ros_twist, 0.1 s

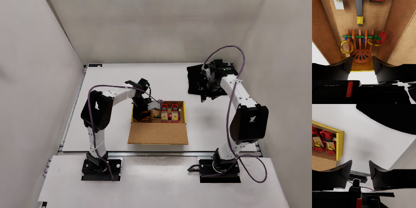R 333 -265 165, 33 10 -94, 27 -96 -1, 55. L 304 119 44, -4 -23 -97, -100 0 5, 70. Camera -209 2 946, 54 2 -84, 1 -100 -2

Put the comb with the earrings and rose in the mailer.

right_twist: {linear: {x: 0.000, y: 0.000, z: 0.000}, angular: {x: 0.00, y: 0.00, z: 0.00}}
right_gripper: {position: 0.054}
left_twist: {linear: {x: 0.001, y: -0.002, z: -0.013}, angular: {x: 0.00, y: 0.00, z: 0.00}}
left_gripper: {position: 0.028}
